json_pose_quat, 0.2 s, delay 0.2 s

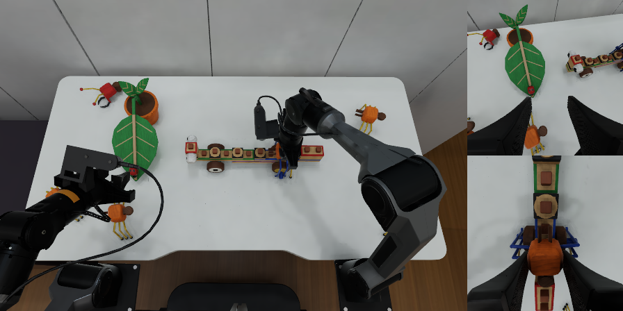R 326 -153 98, -1 1 -100, 100 1 -1, 43. L 212 248 233, 62 -22 -75, -25 -96 8, 46. Camera -1 -1 854, 38 -1 -93, -2 -100 1
{"right": {"position": [0.326, -0.153, 0.098], "rotation": [0.007, -0.705, -0.709, -0.001], "gripper": 0.043}, "left": {"position": [0.212, 0.248, 0.233], "rotation": [0.080, 0.930, -0.107, 0.343], "gripper": 0.046}}

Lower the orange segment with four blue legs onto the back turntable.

{"right": {"gripper": 0.058}, "left": {"position": [0.215, 0.249, 0.239], "rotation": [0.074, 0.926, -0.112, 0.354]}}
